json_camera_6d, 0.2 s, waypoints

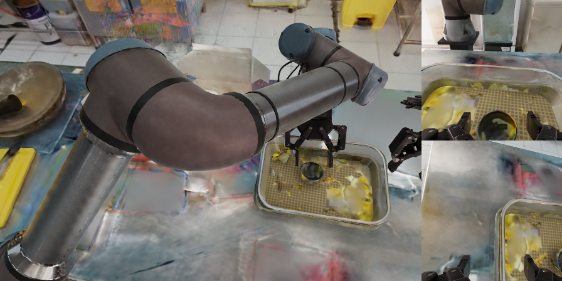R 430 69 680, -22 70 68, -96 -28 -3, 70. L 250 60 761, -4 100 6, -99 -5 16, 73. Camera 769, -9 -54 -83
{"right": {"position": [0.430, 0.069, 0.680], "rotation": [-0.166, 0.657, -0.736, -0.961, -0.276, -0.030], "gripper": 0.070}, "left": {"position": [0.250, 0.060, 0.761], "rotation": [-0.162, 0.050, -0.986, -0.986, -0.045, 0.160], "gripper": 0.073}}

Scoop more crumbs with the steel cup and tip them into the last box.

{"right": {"position": [0.430, 0.069, 0.680], "rotation": [-0.165, 0.655, -0.737, -0.960, -0.277, -0.031], "gripper": 0.070}, "left": {"position": [0.249, 0.048, 0.751], "rotation": [-0.162, 0.050, -0.986, -0.986, -0.045, 0.160], "gripper": 0.082}}
